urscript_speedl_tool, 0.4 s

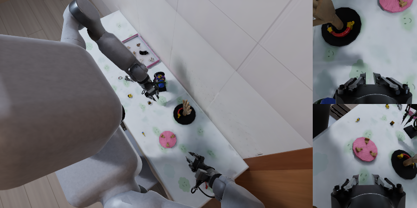R 178 999 98, -33 78 53, 39 -40 83, 29. L 5 1043 454, 33 93 -14, -81 21 -54, 17. Camera 1105, 0 93 38, 100 0 0

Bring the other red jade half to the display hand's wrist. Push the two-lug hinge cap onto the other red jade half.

speedl(in_tool([-0.060, -0.034, -0.032, 0.06, -0.03, 0.18]), a=5) # right
rq_move(170) # right
speedl(in_tool([-0.050, 0.051, -0.031, -0.17, -0.04, 0.56]), a=5) # left
rq_move(207) # left
